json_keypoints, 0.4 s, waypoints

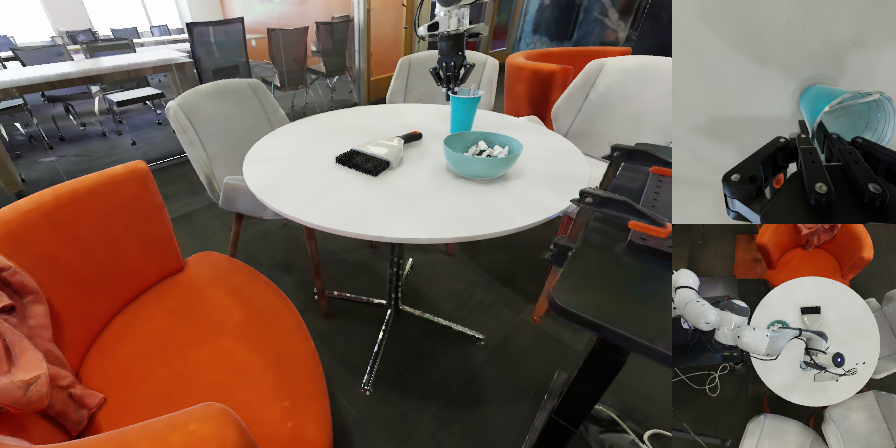R 644 -361 104, -15 2 -99, -99 4 15, 15. Camera 186 618 359, 59 -58 -56, -73 -68 -6
{"arm": {"points": [662.0, -363.7, 222.5, 661.4, -362.1, 101.3, 627.1, -360.8, 106.5]}}

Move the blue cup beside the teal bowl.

{"arm": {"points": [661.5, -365.4, 224.6, 653.4, -364.6, 104.4, 633.7, -363.9, 107.4]}}
